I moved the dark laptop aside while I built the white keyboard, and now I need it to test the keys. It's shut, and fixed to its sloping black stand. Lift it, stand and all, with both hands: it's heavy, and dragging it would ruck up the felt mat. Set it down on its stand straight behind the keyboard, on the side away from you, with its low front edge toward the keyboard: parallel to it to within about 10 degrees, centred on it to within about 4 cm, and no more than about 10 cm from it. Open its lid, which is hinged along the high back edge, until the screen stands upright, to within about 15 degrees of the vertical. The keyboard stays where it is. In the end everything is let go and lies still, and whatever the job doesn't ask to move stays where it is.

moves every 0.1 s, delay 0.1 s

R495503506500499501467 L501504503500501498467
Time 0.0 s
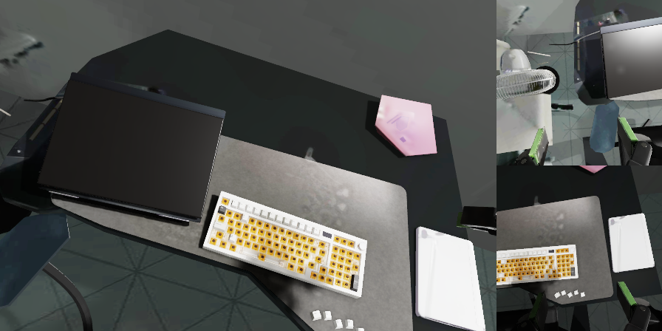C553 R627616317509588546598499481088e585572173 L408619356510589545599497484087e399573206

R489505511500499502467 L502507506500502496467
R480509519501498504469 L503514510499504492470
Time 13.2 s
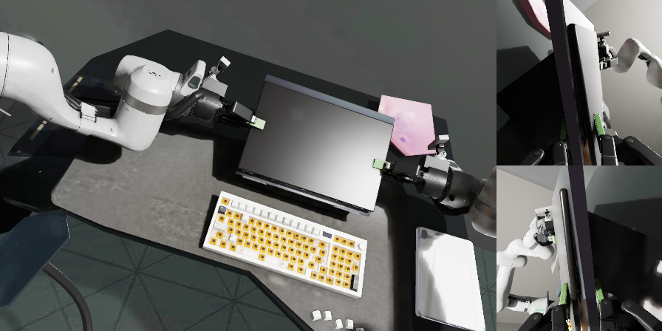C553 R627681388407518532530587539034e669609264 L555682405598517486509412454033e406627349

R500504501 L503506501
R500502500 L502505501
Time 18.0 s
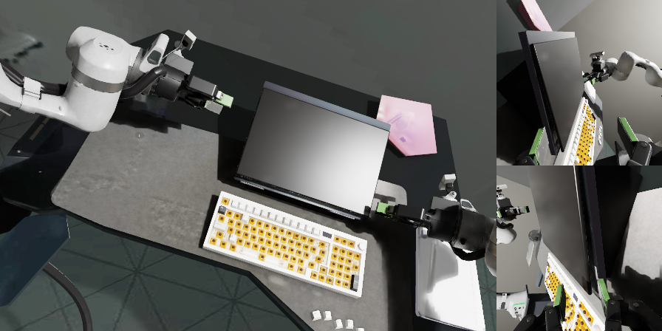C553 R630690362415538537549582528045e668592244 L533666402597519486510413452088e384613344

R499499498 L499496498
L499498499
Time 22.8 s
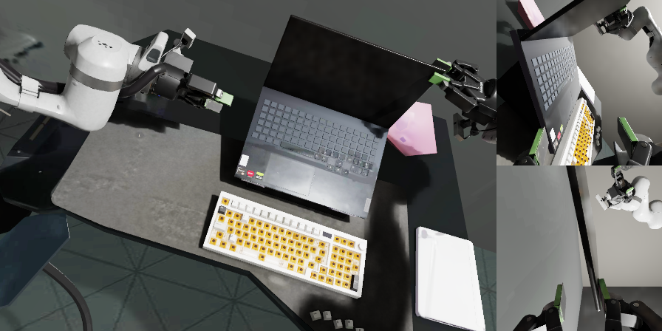C553 R635619415407500537463502407046e657599279 L533664402597519487510413452088e383612344

R505504510495501501540
R505504503499501500540
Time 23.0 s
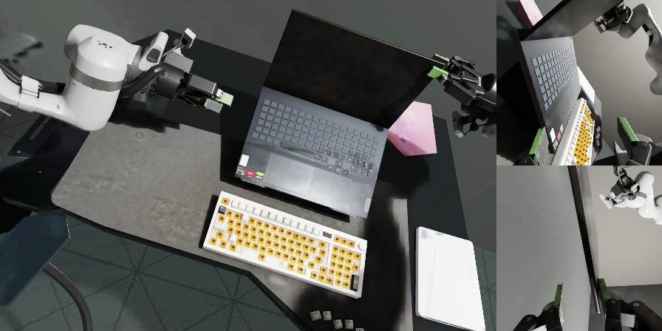C553 R636619418407501538462496408046e655601282 L533664402597519487510413452088e383612344

R509504497499500500540
R514503494499501500531
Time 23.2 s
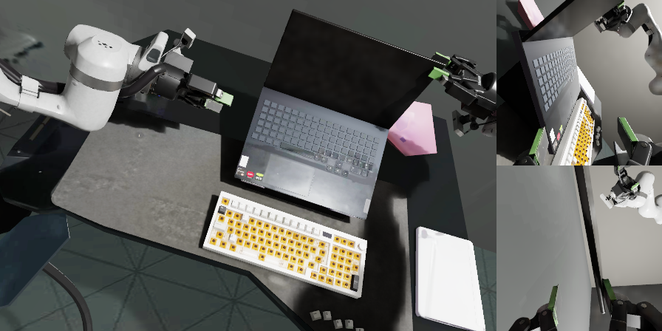C553 R636620419407501538462496408061e655602283 L533664402597519487510413452088e383612344

R524501491500500500522
R531499489500500500514
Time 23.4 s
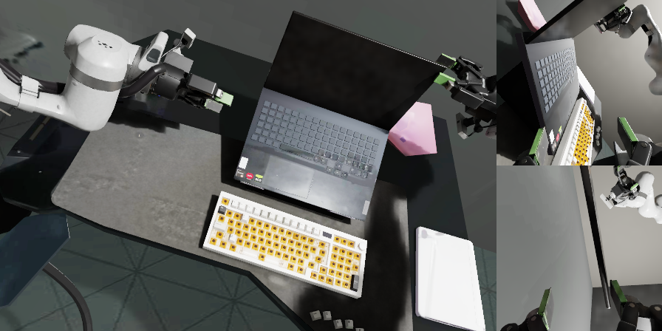C553 R640620417408501539461495408078e656603282 L533664402597519487510413452088e383612344

R521501493500499500505
R516495491
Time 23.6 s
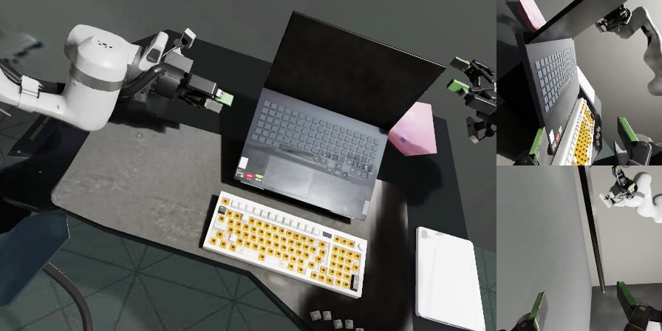C553 R646619415408501538462496408088e656604282 L533664402597519487510413452088e383612344

R516489488
R519478483
